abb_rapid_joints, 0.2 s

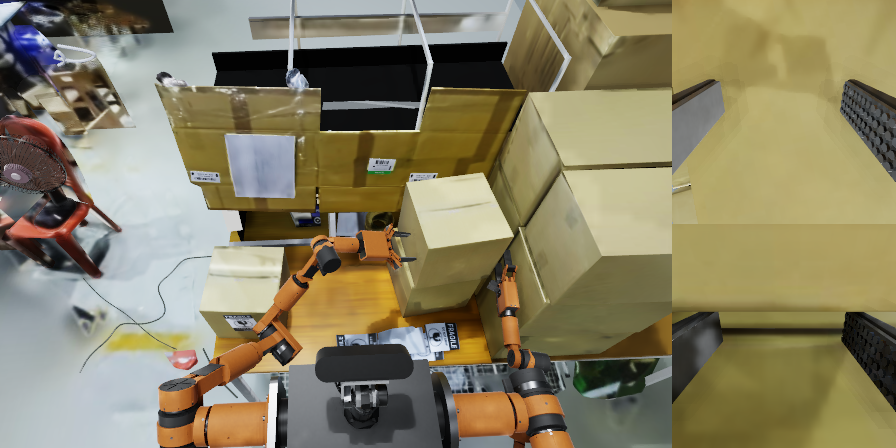R joints 81 -74 -67 -119 27 26 -96, 492 -497 365, 99 -16 0, 0 0 100, 73. L joints -125 -114 135 -92 -31 72 -151, 515 -203 408, 21 -86 -46, 97 11 23, 72. Camera -146 42 1503, 57 -1 -82, -4 -100 -1
T_ROB_R: MoveAbsJ [81.1,-74.5,-66.9,-119.3,26.6,25.8,-96.0], vmax, fine, tool0;
T_ROB_R: g_MoveTo 72.6;
T_ROB_L: MoveAbsJ [-125.5,-113.9,134.7,-92.3,-30.7,71.8,-150.8], vmax, fine, tool0;
T_ROB_L: g_MoveTo 72.4;

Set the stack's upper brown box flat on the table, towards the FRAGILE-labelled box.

T_ROB_R: MoveAbsJ [81.2,-76.8,-66.8,-119.8,26.6,25.9,-97.2], vmax, fine, tool0;
T_ROB_L: MoveAbsJ [-127.5,-112.3,138.1,-90.4,-32.1,68.1,-153.6], vmax, fine, tool0;
